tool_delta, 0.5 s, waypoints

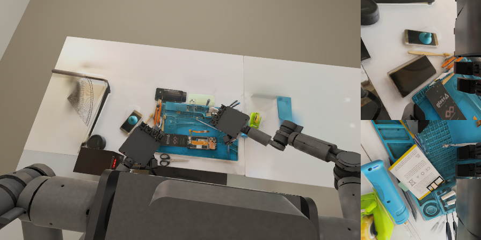R 246 996 246, 32 95 -3, 16 -9 -98, 72, tips -106 -35 153, -141 -109 151, -120 -131 151, -51 -80 42, -35 -101 41. L -152 884 144, -25 96 10, -10 -13 99, 76, tips -107 43 150, -142 125 146, -117 143 148, -47 84 40, -29 104 40. Camera 1035, 0 96 30, 100 0 0

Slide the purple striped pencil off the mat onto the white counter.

R498503500499500500498t500500500i501501499m499499501l500500499 L500500502500500500499t500500500i500500500m500500500r500500500l500500500
